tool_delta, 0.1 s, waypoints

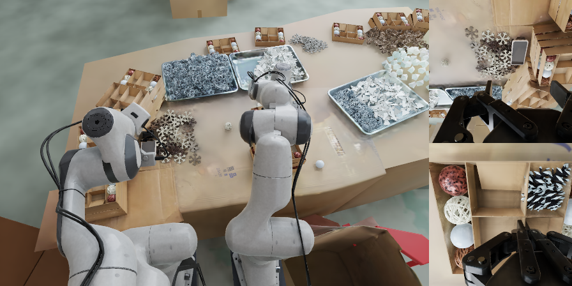R 293 1094 863, 2 100 -2, -97 1 -25, 2. L -276 738 487, -5 89 45, -100 0 -9, 88. Camera 1125, -1 84 54, 100 2 0

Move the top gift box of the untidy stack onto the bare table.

R495501501499496498498
